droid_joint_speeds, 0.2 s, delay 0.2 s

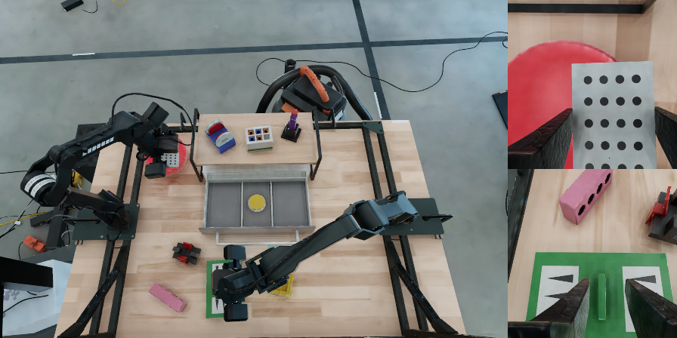R joints 25 138 124 -41 14 19, -217 100 127, -3 62 -78, 100 3 -1, 25. L joints 55 77 52 -55 7 52, 192 305 115, 6 -16 -98, -100 -5 -6, 56. Camera -291 -10 1029, 43 2 -90, -2 -100 -3

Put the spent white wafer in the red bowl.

[0.00, 0.00, 0.00, 0.00, 0.00, 0.00, 0.67, 0.34, 0.36, 0.12, 0.18, -0.02, 0.26, 0.81]
